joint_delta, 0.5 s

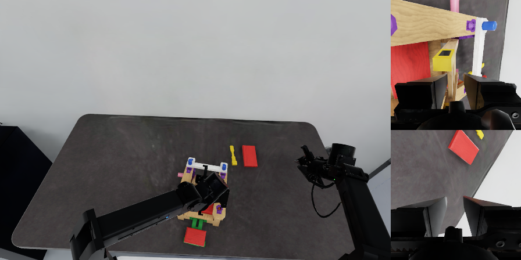R joints -18 83 72 -40 -24 47, 389 -354 199, 64 22 -74, 59 48 65, 24. L joints -56 95 76 -39 -30 50, 304 11 158, 65 -10 -75, 74 -10 66, 23. Camera -55 41 886, 66 1 -75, 4 -100 2

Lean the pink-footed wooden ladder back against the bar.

R500500500500500500501 L584621721377581564499
